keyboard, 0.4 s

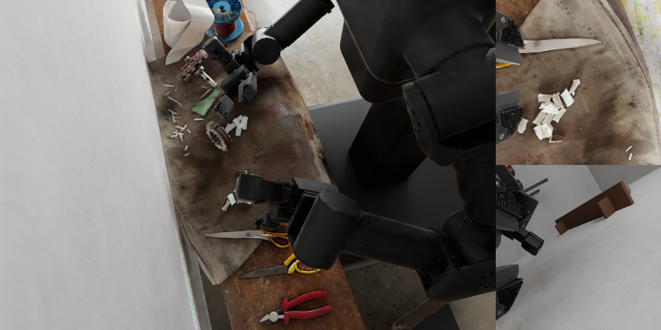R -33 809 524, -6 -51 -86, -77 57 -28, 37. L 34 929 312, -34 92 19, 12 -16 98, 29. Camera 1043, 0 91 42, 100 0 0

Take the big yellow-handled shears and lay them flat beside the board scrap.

L> a8 f48 s32 k9 q6 l10 z9
